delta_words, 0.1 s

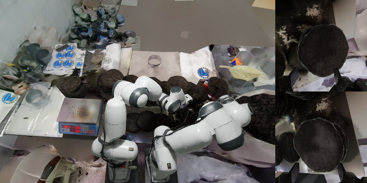R 563 1192 471, -44 89 12, 84 45 -30, 79. L 402 1190 517, 41 90 -14, 86 -43 -28, 76. Camera 1408, 0 85 53, 100 0 0

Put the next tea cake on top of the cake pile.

R right 7 down 24 away 3 tipaway 1 ccw 1 close 1 L right 15 down 24 away 6 tipright 1 open 1
